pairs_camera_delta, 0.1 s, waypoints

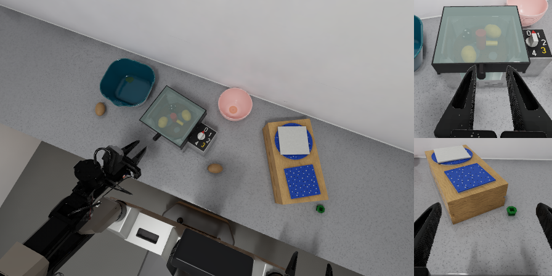R 318 375 630, 34 -88 34, 94 34 -8, 100. L -215 27 672, 54 -65 54, 81 57 -14, 32. Camera 907, 0 -24 -97

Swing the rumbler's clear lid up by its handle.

L: position x=+0 y=+0 z=+42 rotation rx=-4.1 ry=-2.8 rz=-0.2 grip=+1
